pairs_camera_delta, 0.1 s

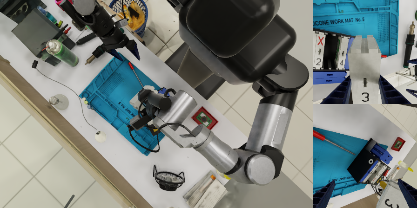R -116 -199 877, 49 48 72, 80 8 -60, 102. L -45 -19 804, -36 -14 92, -63 -70 -35, 43. Camera 1051, 0 -8 -100

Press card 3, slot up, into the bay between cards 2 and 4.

R: position x=-14 y=-37 z=+19 rotation rx=+1.8 ry=-8.1 rz=-3.9 grip=+1 | L: position x=+0 y=+0 z=+0 rotation rx=+0.1 ry=-0.1 rz=+0.0 grip=-14
